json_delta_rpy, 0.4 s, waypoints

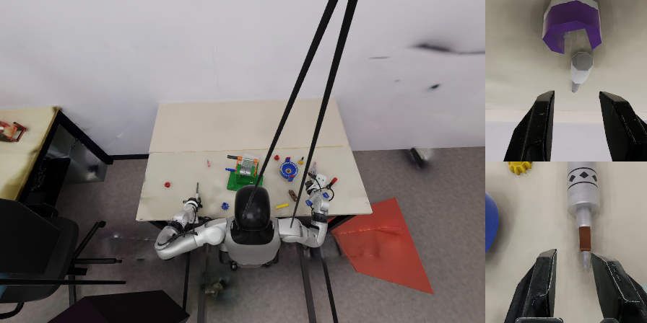R 290 -316 49, 73 -8 -68, -30 -93 -22, 25. L 200 286 44, 66 3 -75, -6 100 -1, 31. Camera -179 24 1119, 49 2 -87, 1 -100 -1

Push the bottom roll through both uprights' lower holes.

{"right": {"position": {"x": -4.6, "y": -9.1, "z": -3.1}, "rotation": {"roll": -1.2, "pitch": 1.1, "yaw": -1.6}, "grip": 0.28}, "left": {"position": {"x": -3.5, "y": 1.2, "z": -2.0}, "rotation": {"roll": 0.5, "pitch": 0.5, "yaw": 0.0}, "grip": 0.36}}
